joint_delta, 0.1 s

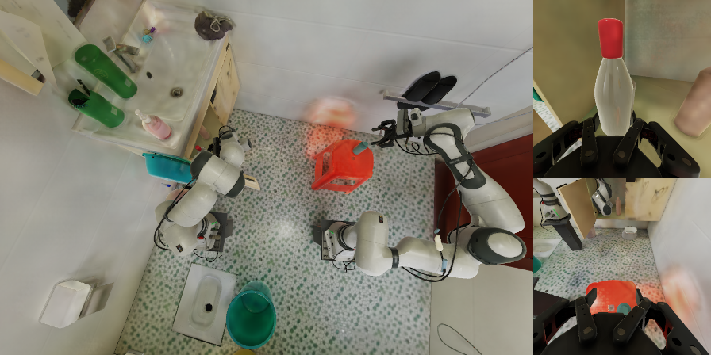R joints 81 -68 -90 -115 -30 112 -78, 539 -523 675, 10 66 -75, 99 -16 0, 81. L joints -52 53 34 -116 33 118 -147, 465 489 435, -14 92 -37, 99 15 0, 63. Camera 72 -1 1550, 23 5 -97, 7 -100 -3

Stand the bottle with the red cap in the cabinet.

R487498487519494492487508 L508501523466519546497460
